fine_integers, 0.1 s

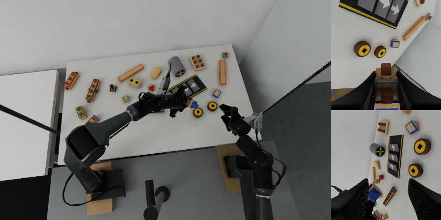R 202 -259 190, 81 30 -50, -44 -25 -86, 62. L 280 -121 163, 26 -68 -69, 65 -40 64, 31. Camera -46 -5 908, 37 -2 -93, -9 -100 -2
20220,-25933,19009,-18527,11714,-7661,6193,28048,-12115,16286,21247,9567,-553,3083

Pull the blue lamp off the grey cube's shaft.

20321,-23918,19726,-17587,12388,-5555,5462,28125,-13799,20176,19843,9574,-651,0
